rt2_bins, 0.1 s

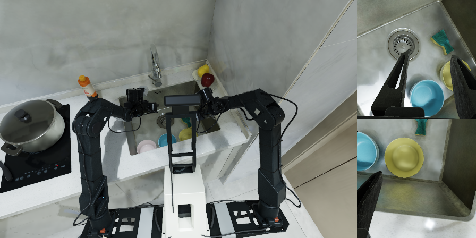R 410 -120 284, 45 16 -88, 34 -94 1, 100. L 482 129 295, 65 -41 -64, -31 -91 26, 41. Camera -157 27 1131, 54 -3 -84, -6 -100 0

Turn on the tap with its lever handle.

0 117 123 135 129 130 127 1 143 133 135 116 117 141 150
